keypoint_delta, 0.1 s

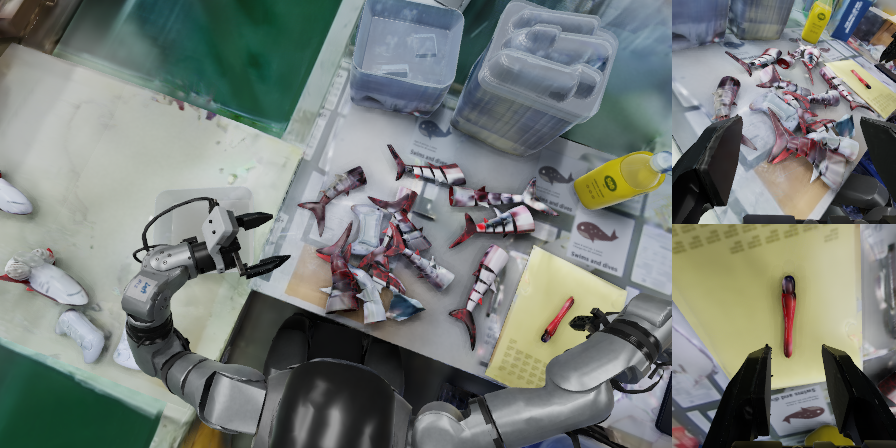R 458 743 -46, -1 100 0, -76 0 64, 34. L -90 665 110, 90 28 32, 41 -34 -85, 80. Camera 858, 2 98 20, 100 -2 0

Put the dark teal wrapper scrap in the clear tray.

R500500500503500497496500503 L546502514496492452530493464
